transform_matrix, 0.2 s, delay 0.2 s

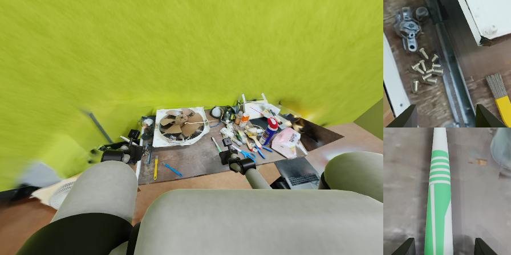R 500 -131 13, 68 22 -70, 30 -95 0, 34. L 457 339 112, 63 -14 -77, -21 -98 0, 34. Base. Camera 63 59 702, 69 1 -72, 1 -100 0
right matrix: 0.665 0.300 0.684 0.500 0.207 -0.954 0.217 -0.131 0.718 -0.002 -0.696 0.013; gripper: 0.034
left matrix: 0.751 -0.209 0.626 0.457 -0.159 -0.978 -0.136 0.339 0.641 0.002 -0.767 0.112; gripper: 0.034
base: 0.000 0.000 0.000

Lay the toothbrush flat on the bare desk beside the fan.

right matrix: 0.662 0.305 0.684 0.502 0.211 -0.952 0.221 -0.129 0.719 -0.002 -0.695 0.013; gripper: 0.000
left matrix: 0.751 -0.209 0.626 0.457 -0.159 -0.978 -0.136 0.339 0.641 0.002 -0.768 0.112; gripper: 0.035
